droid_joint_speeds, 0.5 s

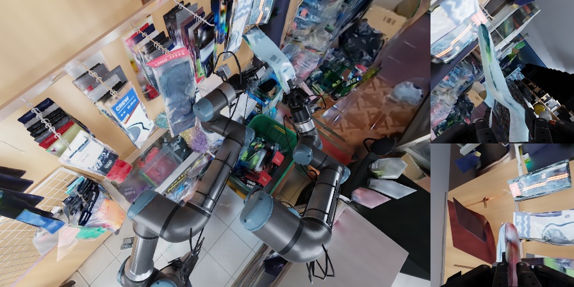R joints 24 -105 133 -91 37 -201, 480 -528 506, 84 8 54, 51 25 -82, 9. L joints 34 -49 51 -178 -110 -228, 564 -435 566, 25 -97 -6, -62 -21 76, 50. Camera 139 -9 1252, 31 -16 -94, -47 -88 0

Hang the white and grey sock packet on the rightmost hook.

[0.00, 0.00, 0.00, 0.00, 0.00, 0.00, 1.00, 0.00, 0.00, 0.01, -0.01, 0.01, 0.00, 0.43]
